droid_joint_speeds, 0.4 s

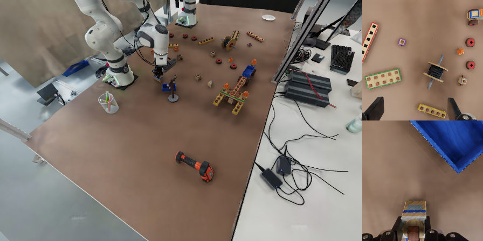R joints 10 -9 17 -170 20 150 18, 236 -395 48, -21 3 -98, -15 -99 0, 31. L joints -4 -3 -3 -99 -13 102 0, 564 405 459, 9 -25 -96, -8 -97 24, 82. Camera 821 -1087 765, -29 48 -83, 87 49 -2

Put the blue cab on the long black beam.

[0.00, -0.20, -0.01, -0.01, 0.00, -0.19, 0.01, 1.00, -0.02, -0.05, 0.00, -0.13, -0.11, 0.13, 0.07, 0.07]
